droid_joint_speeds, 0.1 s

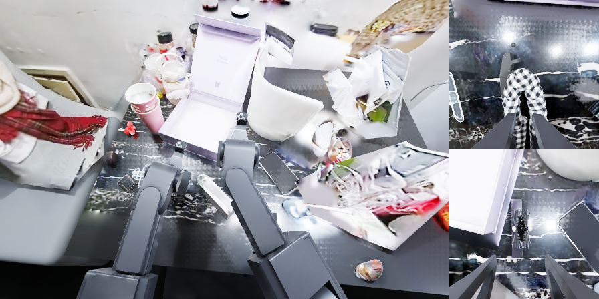R joints -4 -13 29 -93 19 -34 80, 487 -14 106, 43 -5 -90, -12 -99 0, 55. L joints -5 -2 -8 98 -8 -7 -76, 445 177 31, 31 9 -95, -24 -96 -17, 13. Torso joints 27. Base. Camera 219 25 614, 50 0 -87, -1 -100 0

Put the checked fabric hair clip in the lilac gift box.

[0.00, 0.00, 0.00, 0.00, 0.00, 0.00, 0.00, 0.45, -0.06, -0.13, 0.03, 0.64, 0.39, -0.18, 0.24, 0.94, 0.000, 0.000, 0.000, 0.00]
